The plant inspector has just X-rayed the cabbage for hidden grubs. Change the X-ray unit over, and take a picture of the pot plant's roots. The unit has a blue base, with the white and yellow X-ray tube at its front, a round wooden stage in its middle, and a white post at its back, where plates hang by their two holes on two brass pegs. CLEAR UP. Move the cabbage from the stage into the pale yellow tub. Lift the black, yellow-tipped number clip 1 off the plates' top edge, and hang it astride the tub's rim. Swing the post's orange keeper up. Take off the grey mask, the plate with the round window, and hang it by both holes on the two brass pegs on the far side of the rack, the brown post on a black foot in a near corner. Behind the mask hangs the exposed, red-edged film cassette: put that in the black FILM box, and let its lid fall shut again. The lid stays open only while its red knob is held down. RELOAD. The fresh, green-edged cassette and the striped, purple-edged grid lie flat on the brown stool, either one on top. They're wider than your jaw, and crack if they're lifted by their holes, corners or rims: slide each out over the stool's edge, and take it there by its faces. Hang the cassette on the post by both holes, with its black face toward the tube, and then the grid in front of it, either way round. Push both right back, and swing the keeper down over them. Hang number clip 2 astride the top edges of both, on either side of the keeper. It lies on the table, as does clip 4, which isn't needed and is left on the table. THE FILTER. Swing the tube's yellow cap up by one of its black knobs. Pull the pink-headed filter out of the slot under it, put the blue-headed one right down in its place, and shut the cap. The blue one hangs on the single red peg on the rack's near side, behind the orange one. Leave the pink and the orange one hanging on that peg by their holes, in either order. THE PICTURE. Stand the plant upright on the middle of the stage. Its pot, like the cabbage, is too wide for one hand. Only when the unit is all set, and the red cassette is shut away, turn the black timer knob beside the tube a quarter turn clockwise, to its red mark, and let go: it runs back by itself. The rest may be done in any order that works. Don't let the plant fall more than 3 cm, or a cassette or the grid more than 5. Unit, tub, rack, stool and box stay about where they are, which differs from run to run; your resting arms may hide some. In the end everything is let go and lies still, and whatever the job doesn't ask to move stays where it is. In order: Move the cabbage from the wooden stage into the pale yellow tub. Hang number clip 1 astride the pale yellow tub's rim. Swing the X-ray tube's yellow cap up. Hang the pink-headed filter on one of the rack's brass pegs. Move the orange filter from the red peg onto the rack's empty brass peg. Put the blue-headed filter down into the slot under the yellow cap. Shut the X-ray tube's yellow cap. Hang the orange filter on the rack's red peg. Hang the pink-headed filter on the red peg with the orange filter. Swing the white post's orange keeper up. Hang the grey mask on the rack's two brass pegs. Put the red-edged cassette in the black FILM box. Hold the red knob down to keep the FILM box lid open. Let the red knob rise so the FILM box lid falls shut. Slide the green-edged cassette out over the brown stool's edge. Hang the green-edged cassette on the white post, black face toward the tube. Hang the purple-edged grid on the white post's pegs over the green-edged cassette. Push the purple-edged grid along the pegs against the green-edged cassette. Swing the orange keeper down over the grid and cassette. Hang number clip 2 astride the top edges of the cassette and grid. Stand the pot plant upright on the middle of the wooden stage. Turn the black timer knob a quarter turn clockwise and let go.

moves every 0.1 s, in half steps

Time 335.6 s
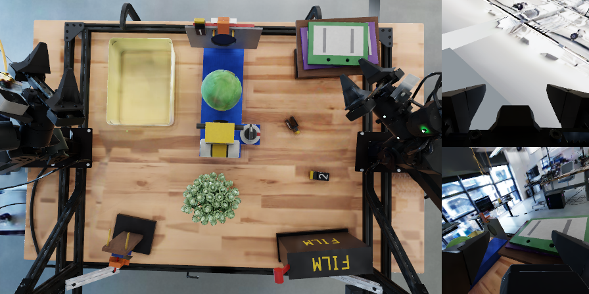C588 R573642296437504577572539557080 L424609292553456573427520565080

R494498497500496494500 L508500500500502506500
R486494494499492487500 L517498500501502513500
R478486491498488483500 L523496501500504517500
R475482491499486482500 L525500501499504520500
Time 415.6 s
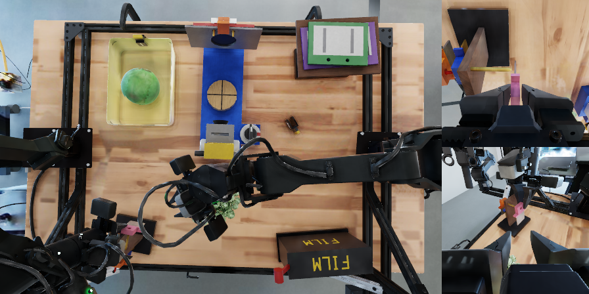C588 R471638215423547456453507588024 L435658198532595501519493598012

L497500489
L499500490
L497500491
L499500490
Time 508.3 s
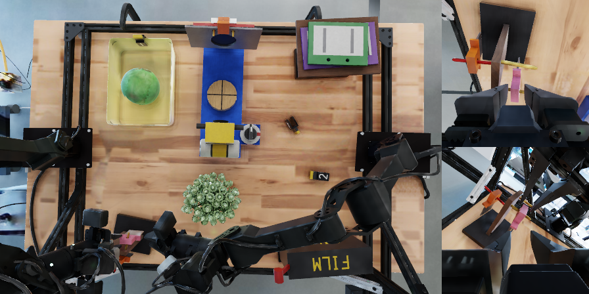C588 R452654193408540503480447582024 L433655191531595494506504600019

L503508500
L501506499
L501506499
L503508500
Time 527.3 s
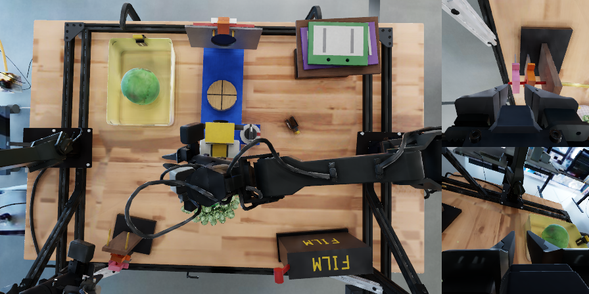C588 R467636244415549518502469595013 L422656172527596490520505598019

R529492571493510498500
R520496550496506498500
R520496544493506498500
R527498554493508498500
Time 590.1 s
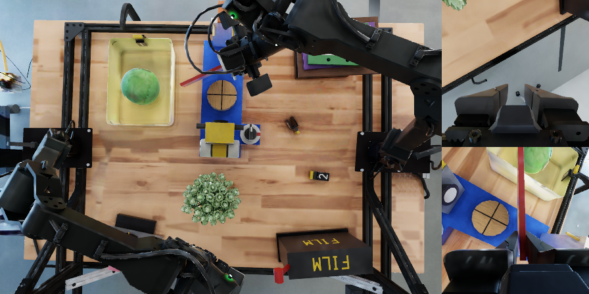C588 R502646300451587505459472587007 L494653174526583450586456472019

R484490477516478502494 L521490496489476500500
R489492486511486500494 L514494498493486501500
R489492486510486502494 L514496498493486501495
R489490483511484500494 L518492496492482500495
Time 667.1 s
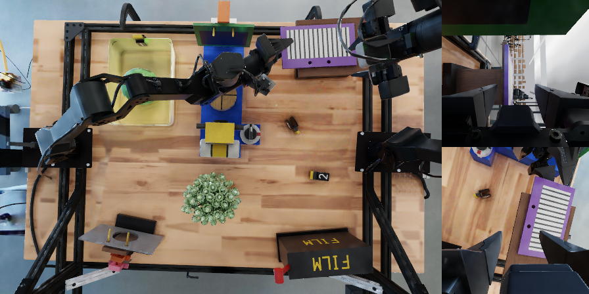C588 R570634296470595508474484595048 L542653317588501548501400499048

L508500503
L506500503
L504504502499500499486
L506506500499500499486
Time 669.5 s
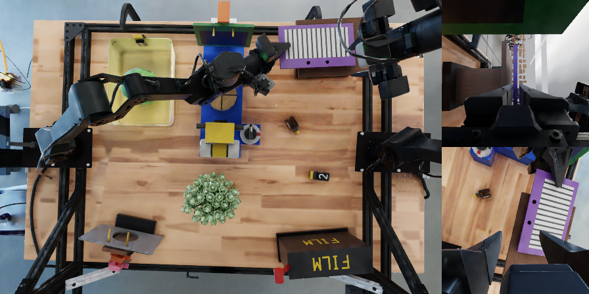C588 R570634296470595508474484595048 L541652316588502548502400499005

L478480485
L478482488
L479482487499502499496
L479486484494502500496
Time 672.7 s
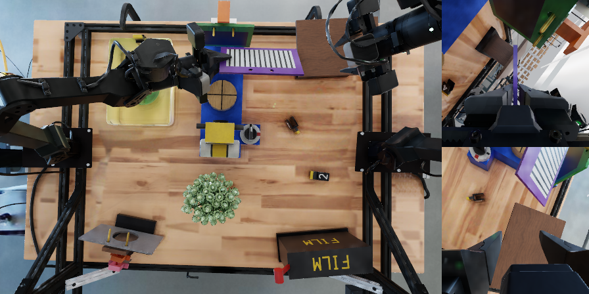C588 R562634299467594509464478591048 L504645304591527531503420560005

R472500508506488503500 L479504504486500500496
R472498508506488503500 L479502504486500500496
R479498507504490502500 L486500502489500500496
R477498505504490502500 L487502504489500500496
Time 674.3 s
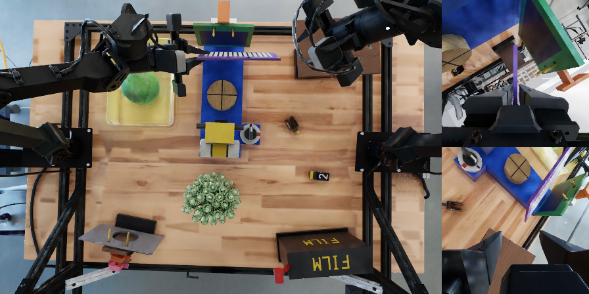C588 R543633303456589512444463574048 L491650308591538519502450587005

R482500501503492500500 L478514512475500499496
R489500500 L481512509476500501496
L484512509477502502496
L486512511479502501496
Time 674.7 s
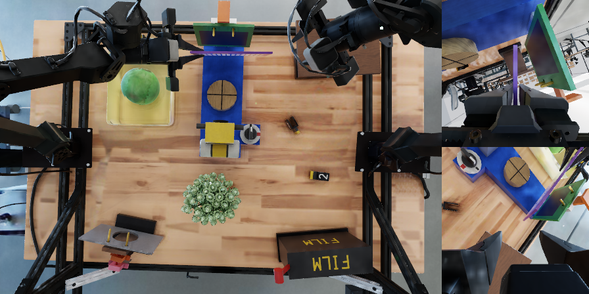C588 R540633303456589512442462572048 L487653310590541513502466594005

L490510507483500500496
L493508507486500500496
L493510507484502501496
L493508507484502501496
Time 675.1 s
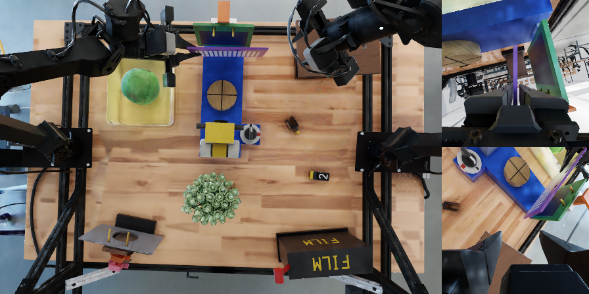C588 R541633303456589512442462572048 L485656312590543508503477597005

L494506506486500500496
L494506506489500500496
L496506504492502500496
L496506504492502500496
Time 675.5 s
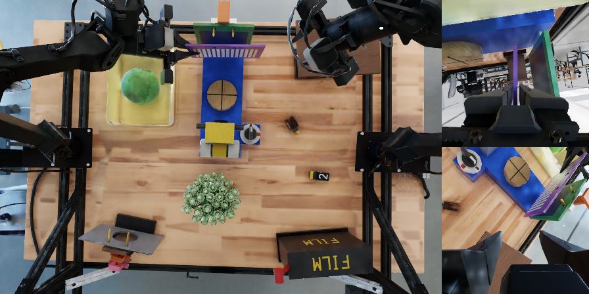C588 R541633303456589512442462572048 L484657313590543504503484599005

L497504503492500500496
L498502504492500500496
L498504504493500501496
L498504504494502500496
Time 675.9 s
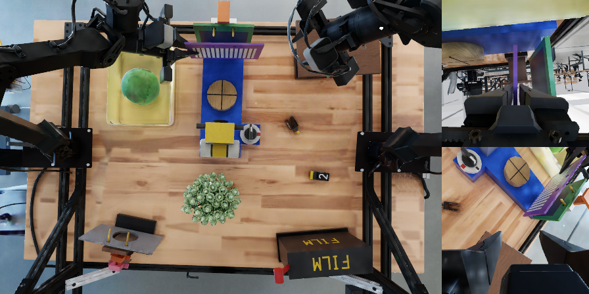C588 R541633303456589512442462572048 L483659313590544502503490599005

L497504503494500500496
L497502503
L498502504494500500496
L498504504494502500496
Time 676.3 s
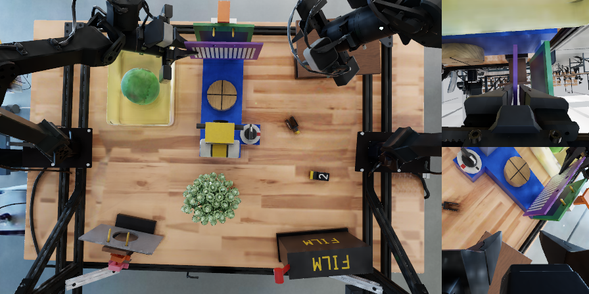C588 R541633303456589512442462572048 L483660314590544500503493600005

L498504504494502500496
L500504503494500500496
L498504504493500498496
L499502501493500498496
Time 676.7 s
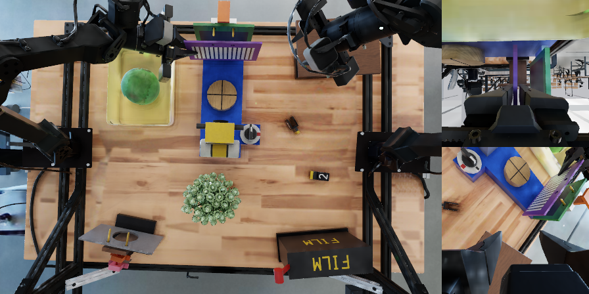C588 R541633303456589512442462572048 L482661314590544498504498600005

hold
hold
hold
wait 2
L500500506501502501496
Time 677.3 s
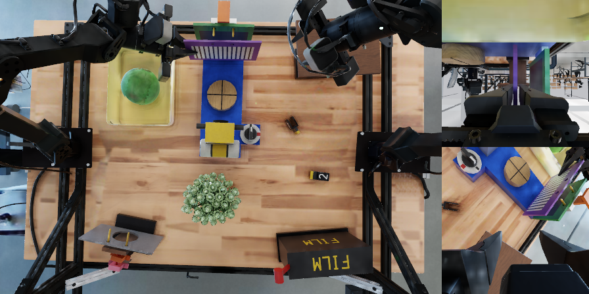C588 R541633303456589512442462572048 L482661314590544497503499600005

L501500510
L501500510
L503498509
L501498510
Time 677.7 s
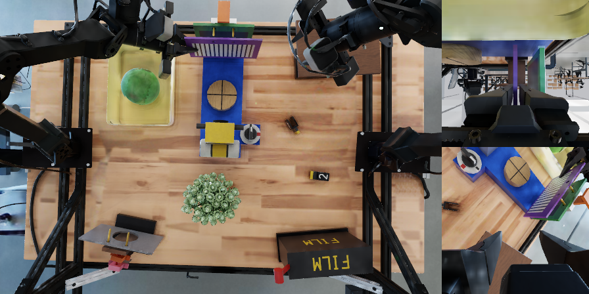C588 R541633303456589512442462572048 L483661316590544497504499600005

L500500508
L501500507
L500500508
L500500506
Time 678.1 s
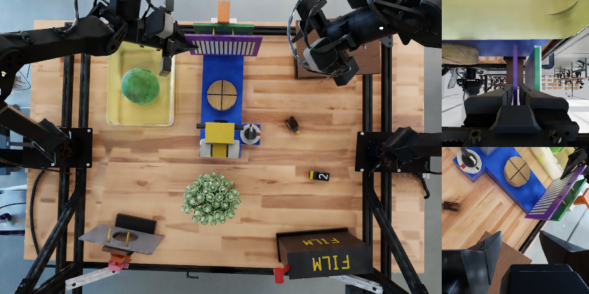C588 R541633303456589512442462572048 L483661318590544497504499600005

L500498506
L500498508
L500498508
L500500508
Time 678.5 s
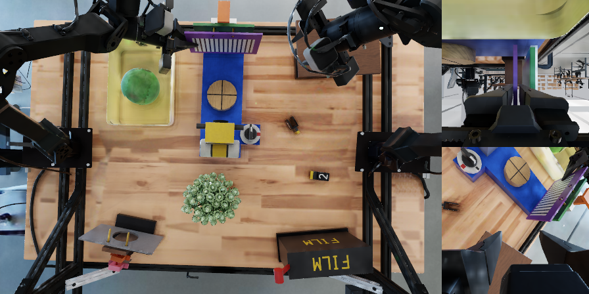C588 R541633303456589512442462572048 L483661319590544497504499600005

L501502507
L500500508
L500498506
hold
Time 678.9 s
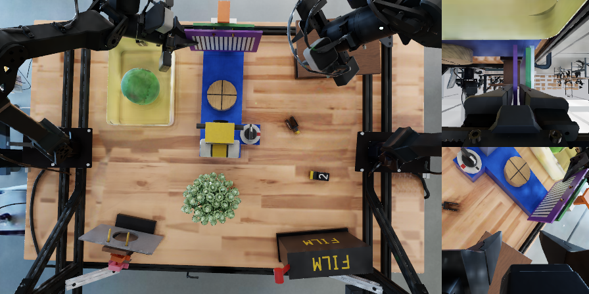C588 R541633303456589512442462572048 L483661321590544497504499600005

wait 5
L500504500
L499508499
L499506499500502500514
L500502500501502499507
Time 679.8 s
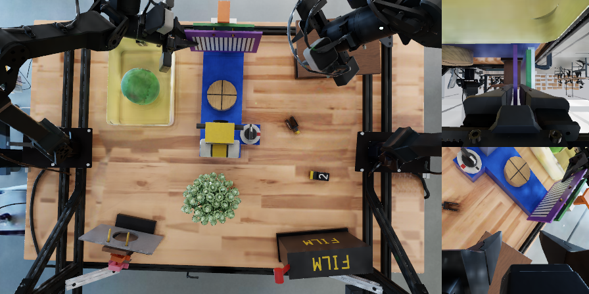C588 R541633303456589512442462572048 L483661320590544496505499600010

L500500500501500499505
hold
hold
hold
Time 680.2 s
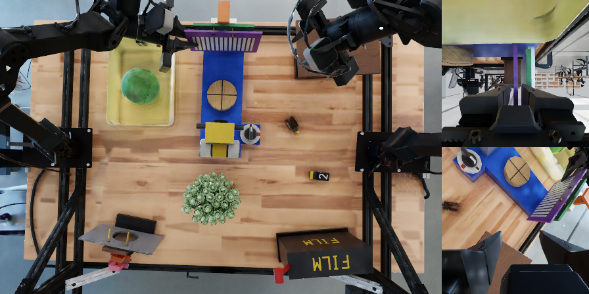C588 R541633303456589512442462572048 L483661320590544496505498600013

hold
L494502500
L492502500
L490502501
L492498500
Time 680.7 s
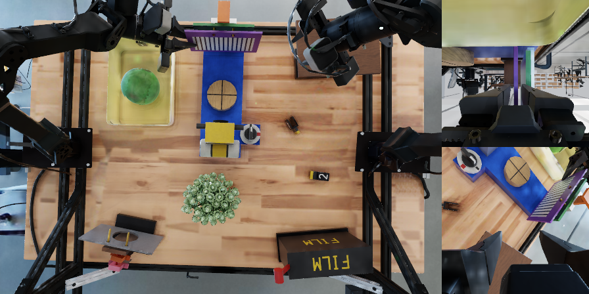C588 R541633303456589512442462572048 L481662320590544497504499600013

L492500500
L492502500
L496500501
L497500500499500501495
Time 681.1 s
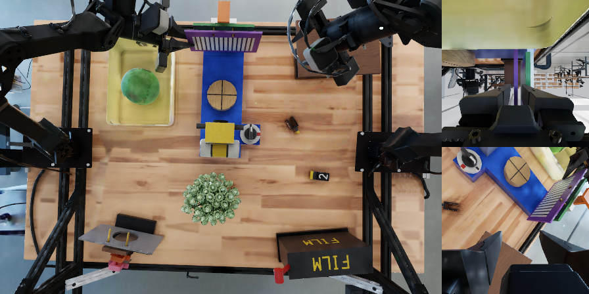C588 R541633303456589512442462572048 L480662320590544497504499600011

L499500499499500501495
L500498500
hold
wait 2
L501498504
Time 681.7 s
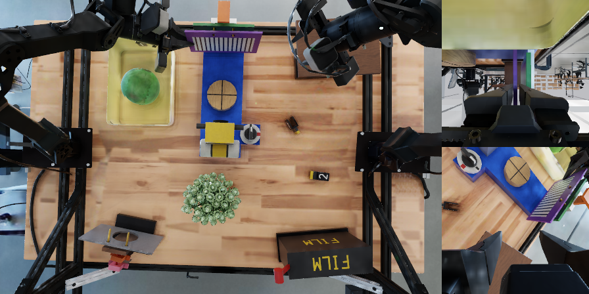C588 R541633303456589512442462572048 L480662320590544496504499600005

L501498507
L501500507
L500500508
L500500506
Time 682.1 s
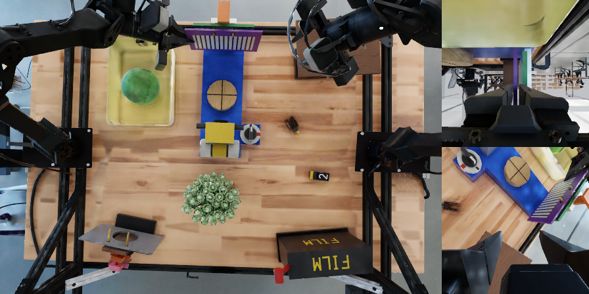C588 R541633303456589512442462572048 L480661322590544496505499600005

L500500506
L500500508
L500500508
L500498508
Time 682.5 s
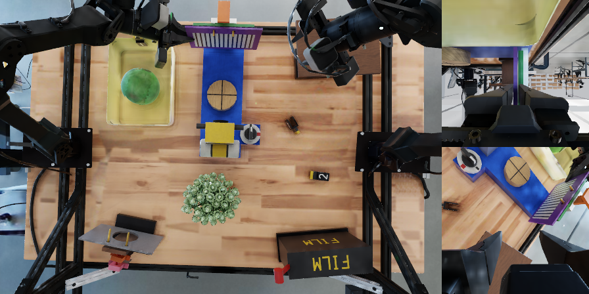C588 R541633303456589512442462572048 L480661323590544496505499600005

L500500506
L500502503500500500509
L500502503500500500509
L500502503500500500507
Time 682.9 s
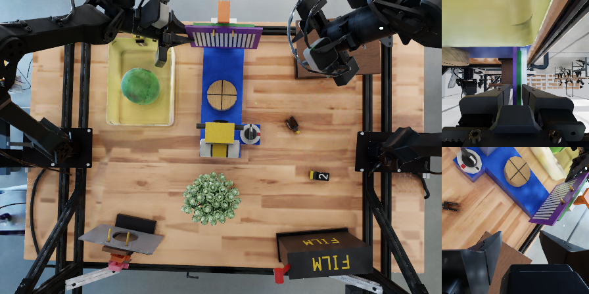C588 R541633303456589512442462572048 L480661324590544496505499600013

hold
hold
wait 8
R494500506498502504500 L490494498
R486498508496504507500 L477490499
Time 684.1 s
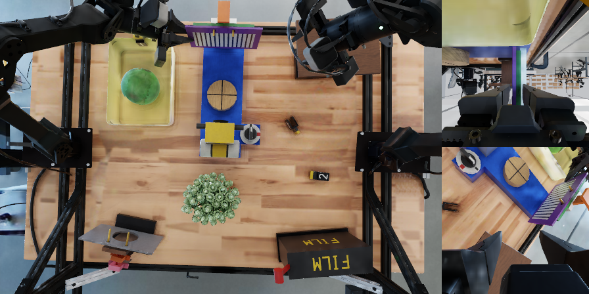C588 R540633303455589511443462572048 L479661324590544496505499600014

R484500509496506507500 L472490499
R484500509496506507500 L473490501
R481498512494506508492 L477490499
R477498516491506511492 L482492501
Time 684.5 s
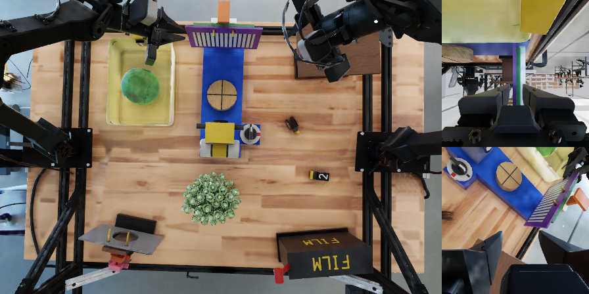C588 R536633305451586510448462576043 L474658324590544496505499600014

R475498518491506511495 L484492501
R475498518491506511500 L484494501
R477498516493506510500 L486494500
R477500516491506511492 L492498500
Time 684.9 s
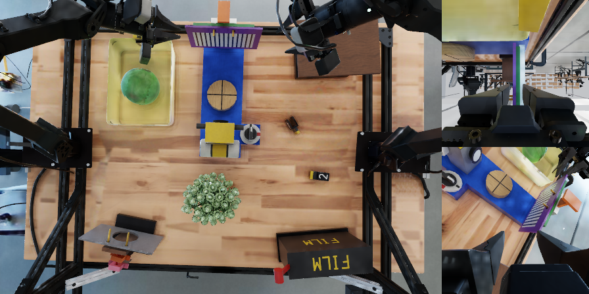C588 R532633309445583507454463581039 L471657324590544496505499600014

R477500519491506511492
R477498519491508511495
R475498518491506511500
R477500516490506510500
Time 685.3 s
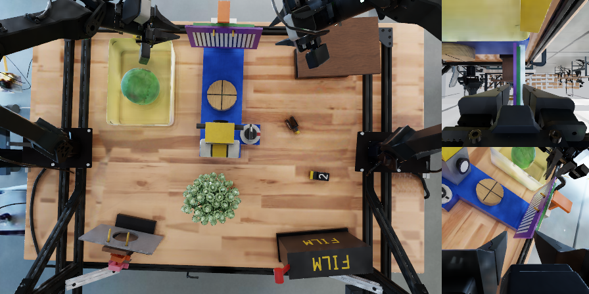C588 R527633313439579505461465585034 L471657324590544496505499600014

R478500518488506511491
R478498521490506512491
R478498521490506512495
R478498521491506511500
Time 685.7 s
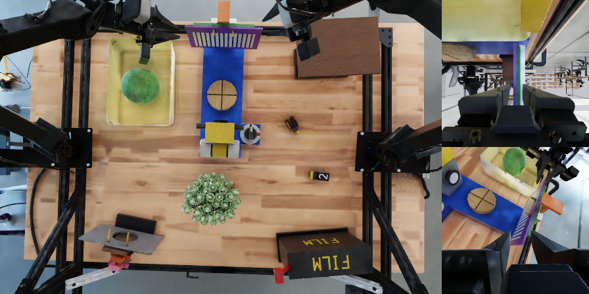C588 R523634317434575503468468589025 L471657324590544496505499600014

R481498518490506510500
R480500519490504510491
R481500521490504512491
R480500522490506512494
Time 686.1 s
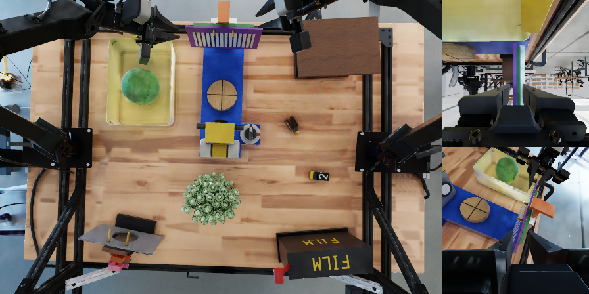C588 R519634321428570500474472592018 L471657324590544496505499600014

R480498522487506512500
R484500518490504510500
R485500519490502510492
R484502524488504511492
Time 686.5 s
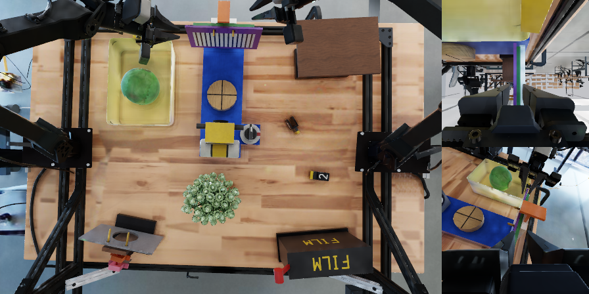C588 R515634325424564497478478595012 L471657324590544496505499600014

R482500525487504512500
R484502524488504511500
R485500517491502508500
R488500517491502508500
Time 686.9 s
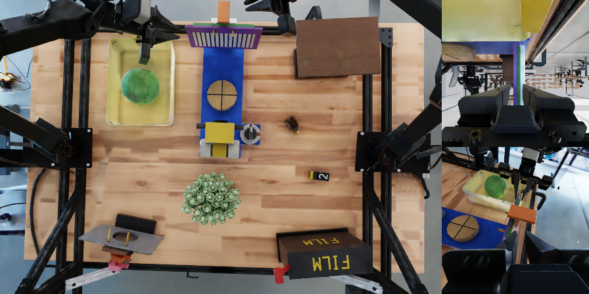C588 R512635329419559495482484597009 L471657324590544496505499600014

R491500517490502510500
R491500517491502508500
R493500515493502507500
R493500513493502507500
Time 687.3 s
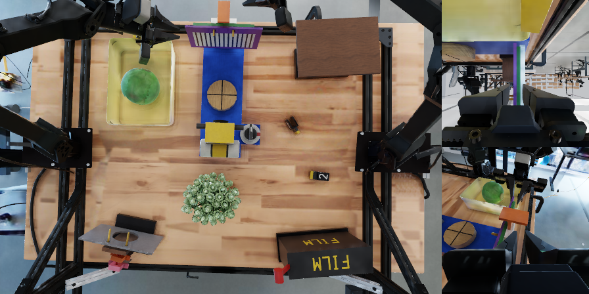C588 R510635332416554493485489598009 L471657324590544496505499600014

R494502514493502507500
R493500513494502506500
R497498508496500504500
R497500506496500504491
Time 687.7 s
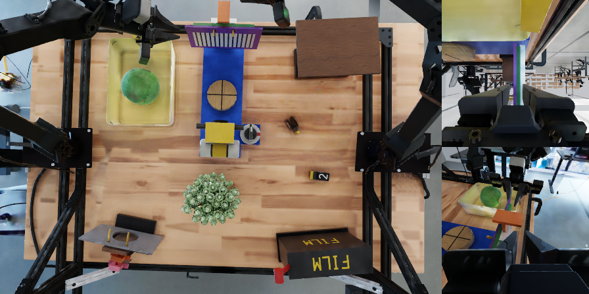C588 R509635334414551492486492599006 L471657324590544496505499600014

R497502508496500504491
R497504508496500504500
R497500508496500504500
R498500507
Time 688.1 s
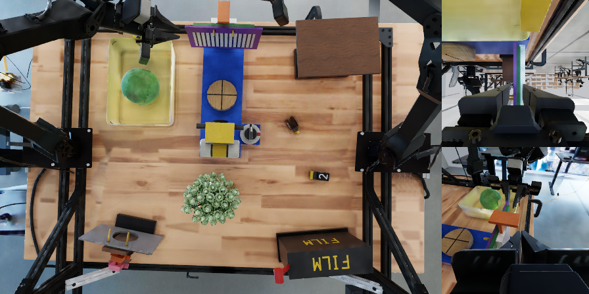C588 R508636336413548491487495599000 L471657324590544496505499600014

R498502507496500504500
R498500507496500504500
R496500507496500504500
R496500507497500503500
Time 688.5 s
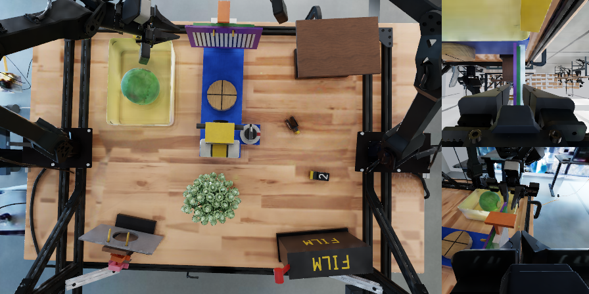C588 R508636337412546490487497599000 L471657324590544496505499600014

R498502507496500504500
R498500507
R498502507494500503500
R497500506
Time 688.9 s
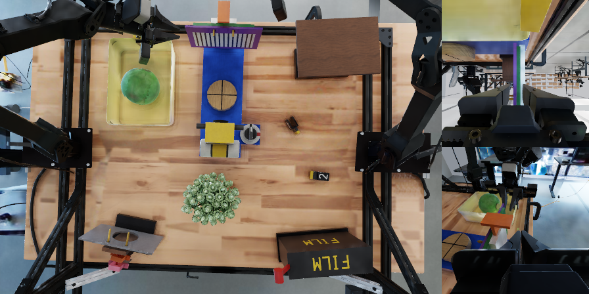C588 R507636339411544489487500599000 L471657324590544496505499600014

hold
hold
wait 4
R483508497
R465514495
